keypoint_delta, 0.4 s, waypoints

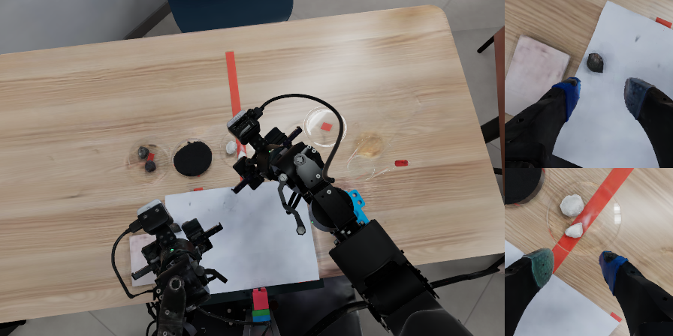R 2 677 198, -34 87 36, 71 -1 70, 39. L -142 684 42, -25 88 40, 86 1 51, 38. Camera 748, 0 97 24, 100 0 0

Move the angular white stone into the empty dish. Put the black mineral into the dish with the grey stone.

R484524517506508475507509487 L497519505494500497503500500
